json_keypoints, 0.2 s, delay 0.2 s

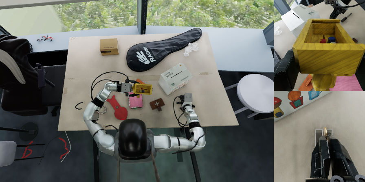R 279 -347 28, 72 -4 -69, -6 -100 0, 1. L 314 -36 194, 0 -95 -32, -94 11 -33, 62. Camera 3 -15 1039, 33 -2 -94, -6 -100 0
{"right": {"points": [192.3, -342.1, 110.4, 279.8, -336.2, 27.8, 278.6, -357.4, 27.7]}, "left": {"points": [314.3, 77.8, 232.7, 275.5, -31.0, 180.4, 352.4, -40.4, 207.3]}}

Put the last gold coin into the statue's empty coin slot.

{"right": {"points": [192.8, -342.1, 135.3, 280.4, -336.0, 52.8, 279.2, -356.3, 52.6]}, "left": {"points": [314.3, 77.9, 232.8, 294.7, -33.3, 187.1, 333.3, -38.0, 200.6]}}
